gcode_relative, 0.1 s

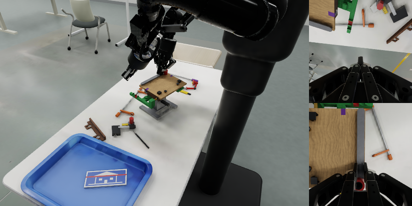R 382 -12 164, 12 25 -96, 97 -23 6, 16. L 418 202 228, 56 -12 -82, -4 98 -17, 0. Camera -76 807 677, 41 -69 -60, -86 -52 1

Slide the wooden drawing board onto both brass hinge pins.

T1 G91 G1 X0.2 Y1.4 Z-0.1 A0.0 B0.0 C0.0 S0.0
